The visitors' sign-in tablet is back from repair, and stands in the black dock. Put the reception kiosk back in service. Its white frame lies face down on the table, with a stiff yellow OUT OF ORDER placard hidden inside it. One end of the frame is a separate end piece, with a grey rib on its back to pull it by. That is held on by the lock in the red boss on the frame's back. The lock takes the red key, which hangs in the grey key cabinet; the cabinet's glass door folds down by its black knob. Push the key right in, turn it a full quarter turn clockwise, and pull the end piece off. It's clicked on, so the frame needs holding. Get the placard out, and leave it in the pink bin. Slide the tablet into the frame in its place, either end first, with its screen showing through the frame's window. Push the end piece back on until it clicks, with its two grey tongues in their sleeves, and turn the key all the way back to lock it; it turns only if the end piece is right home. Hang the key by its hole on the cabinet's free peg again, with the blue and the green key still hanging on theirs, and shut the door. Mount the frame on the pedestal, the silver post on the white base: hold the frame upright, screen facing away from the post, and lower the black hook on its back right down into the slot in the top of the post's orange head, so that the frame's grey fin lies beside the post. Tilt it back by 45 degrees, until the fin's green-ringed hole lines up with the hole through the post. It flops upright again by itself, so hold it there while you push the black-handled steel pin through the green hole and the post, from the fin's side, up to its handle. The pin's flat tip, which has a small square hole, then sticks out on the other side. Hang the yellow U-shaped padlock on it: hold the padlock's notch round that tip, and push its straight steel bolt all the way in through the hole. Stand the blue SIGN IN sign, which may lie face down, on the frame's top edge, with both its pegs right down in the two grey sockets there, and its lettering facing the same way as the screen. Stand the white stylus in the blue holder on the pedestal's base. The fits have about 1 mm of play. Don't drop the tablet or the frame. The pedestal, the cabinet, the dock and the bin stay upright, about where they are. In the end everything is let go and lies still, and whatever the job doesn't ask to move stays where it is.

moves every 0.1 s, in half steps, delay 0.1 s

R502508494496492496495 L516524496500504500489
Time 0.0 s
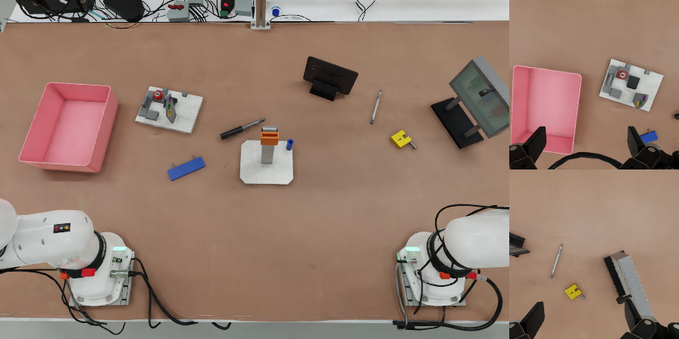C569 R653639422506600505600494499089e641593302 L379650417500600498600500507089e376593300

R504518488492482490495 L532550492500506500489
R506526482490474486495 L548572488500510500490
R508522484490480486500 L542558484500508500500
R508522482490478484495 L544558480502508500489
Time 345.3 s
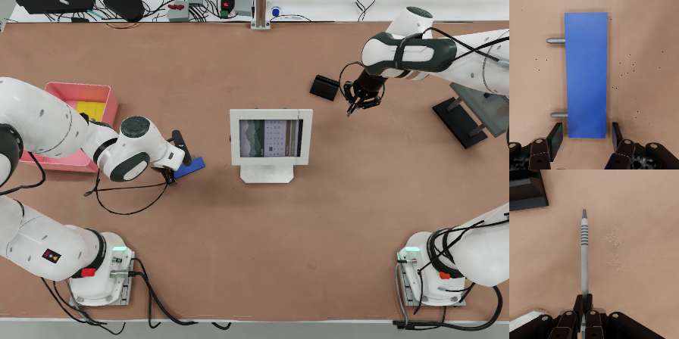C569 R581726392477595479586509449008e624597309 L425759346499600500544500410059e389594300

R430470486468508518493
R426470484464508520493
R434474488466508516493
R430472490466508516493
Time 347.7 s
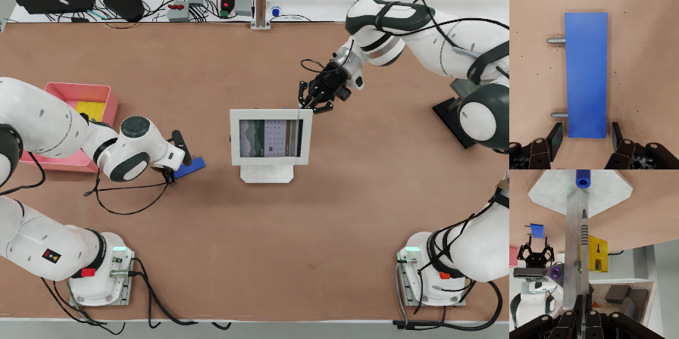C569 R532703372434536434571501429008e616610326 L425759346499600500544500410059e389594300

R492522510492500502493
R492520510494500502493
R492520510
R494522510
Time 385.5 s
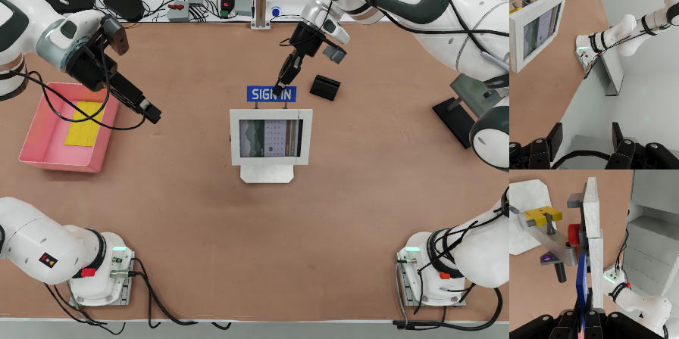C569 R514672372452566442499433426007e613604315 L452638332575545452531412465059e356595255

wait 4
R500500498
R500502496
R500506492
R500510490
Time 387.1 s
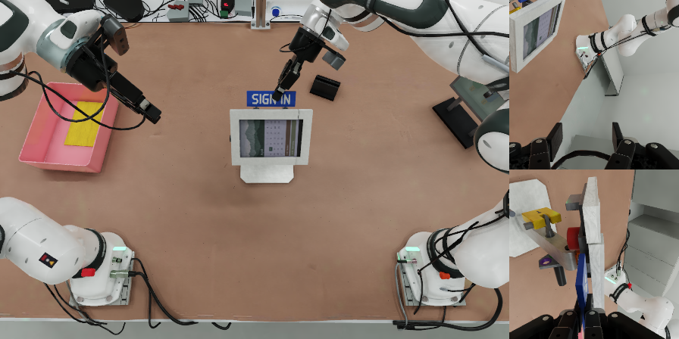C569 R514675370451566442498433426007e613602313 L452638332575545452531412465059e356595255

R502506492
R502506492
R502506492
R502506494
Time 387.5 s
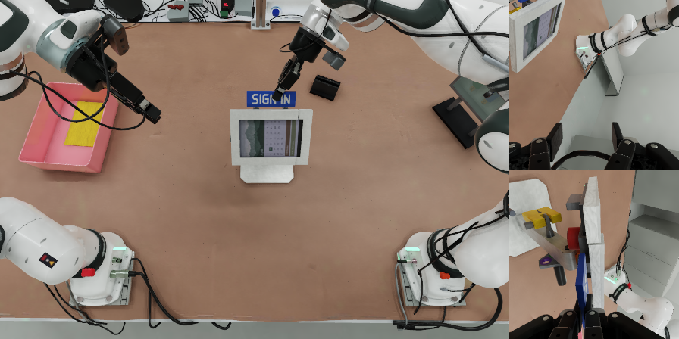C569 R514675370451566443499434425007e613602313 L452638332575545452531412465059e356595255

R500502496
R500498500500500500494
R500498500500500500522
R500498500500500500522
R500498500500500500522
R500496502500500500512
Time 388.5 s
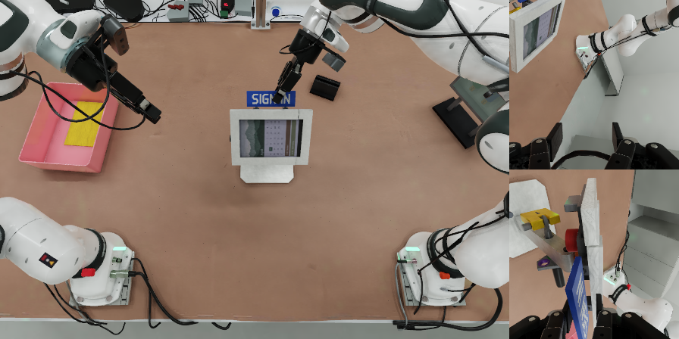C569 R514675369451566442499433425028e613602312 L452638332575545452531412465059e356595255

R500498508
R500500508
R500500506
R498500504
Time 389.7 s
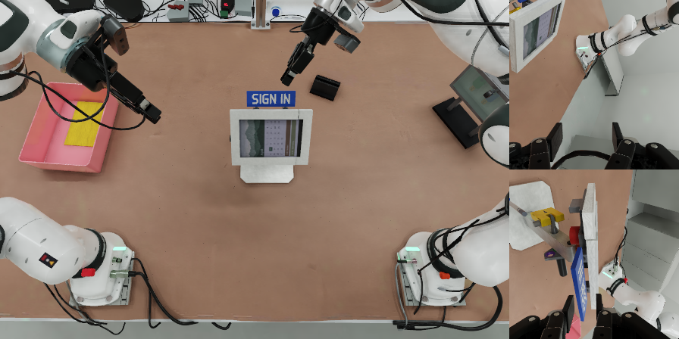C569 R521663378449565443500434425028e616602314 L452638332575545452531412465059e356595255

R514494524498498492500
R502512512498498492500
R498518506498498492500
R500518504498498492500
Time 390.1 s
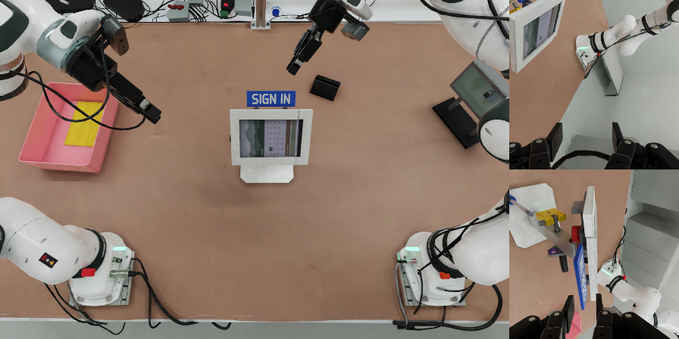C569 R523660381449565443500434425028e616603316 L452638332575545452531412465059e356595255

R500516502498498492500
R500514502500498494500
R502510504500498494500
R504506502
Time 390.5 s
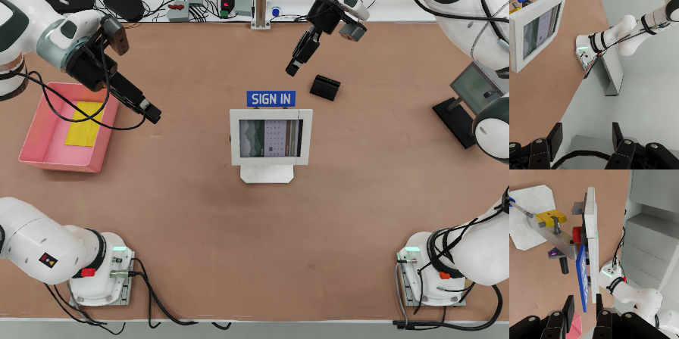C569 R522662381450565442499433426028e615604317 L452638332575545452531412465059e356595255

R506502502
R504500502
hold
hold
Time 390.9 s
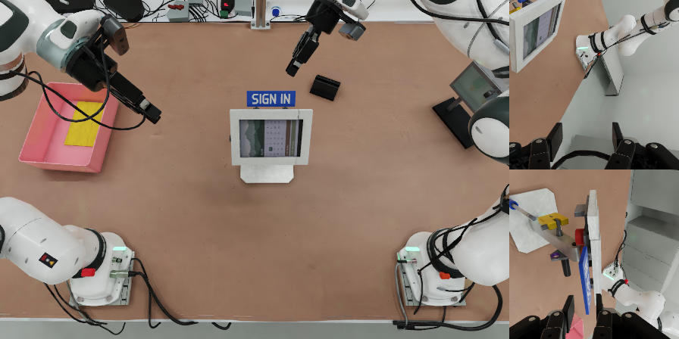C569 R523662381451566442499433425028e615605318 L452638332575545452531412465059e356595255

hold
hold
hold
hold
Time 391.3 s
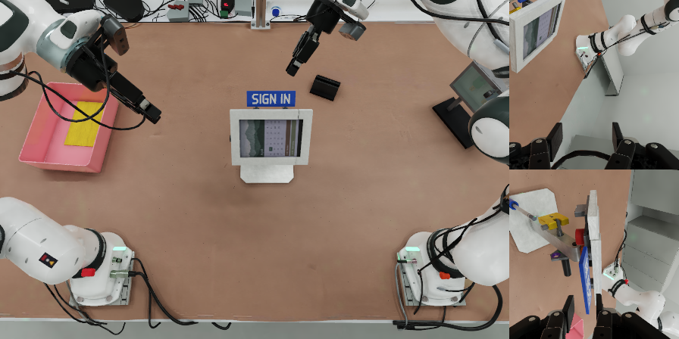C569 R523662381451566442499433425028e615605318 L452638332575545452531412465059e356595255

hold
hold
hold
hold
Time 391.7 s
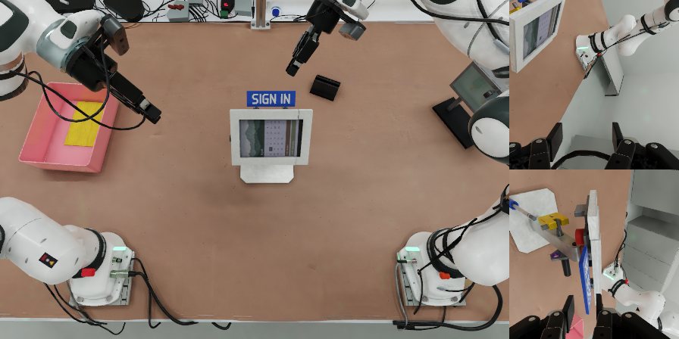C569 R523662381451566442499433425028e615605318 L452638332575545452531412465059e356595255

hold
hold
hold
hold
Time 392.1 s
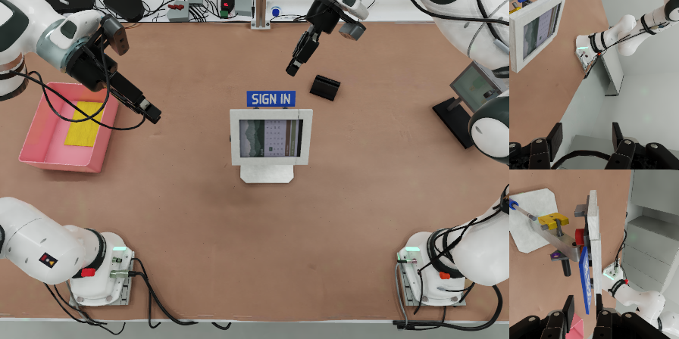C569 R523662381451566442499433425028e615605318 L452638332575545452531412465059e356595255

done
